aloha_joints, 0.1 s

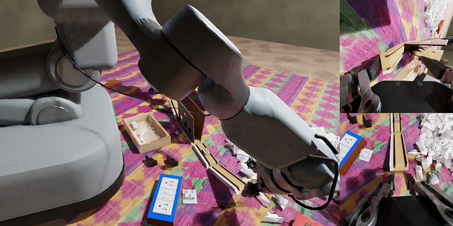R joints -28 35 -38 47 13 29 -58, 382 -415 79, 1 49 -87, 100 1 2, 24. L joints 17 -40 66 -55 -98 39 38, 390 239 77, 1 -70 -72, 0 -72 70, 100. Camera -5 -793 663, 28 81 -51, 95 -32 0
[0.292, -0.692, 1.159, -0.954, -1.715, 0.688, 0.667, 0.98, -0.494, 0.609, -0.664, 0.821, 0.230, 0.503, -1.017, 0.24]

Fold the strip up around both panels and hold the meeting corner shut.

[0.242, -0.684, 1.232, -1.034, -1.809, 0.663, 0.614, 0.98, -0.498, 0.680, -0.675, 0.727, 0.209, 0.533, -0.992, 0.23]
